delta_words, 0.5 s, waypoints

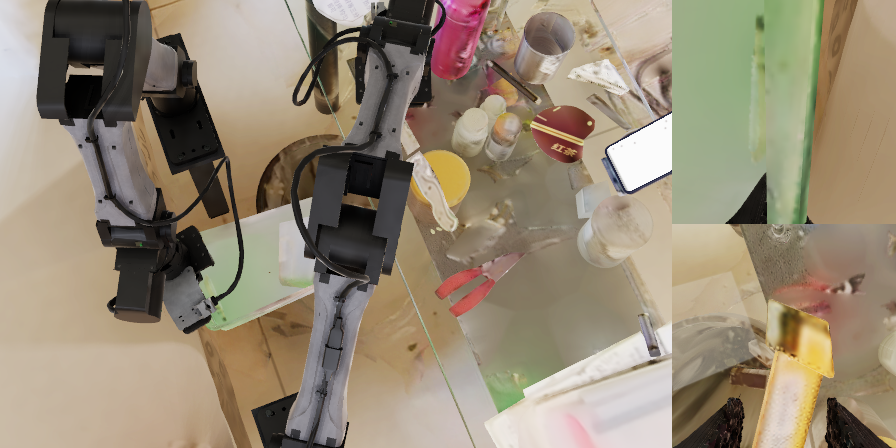R 77 1083 575, 0 96 27, 100 -1 2, 40. L -209 1181 324, 19 98 -1, -87 16 -47, 2. Camera 1247, 0 94 33, 100 0 0

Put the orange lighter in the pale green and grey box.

R right 1 up 1 away 7 tipaway 0 close 40 L right 0 tipaway 0 close 2
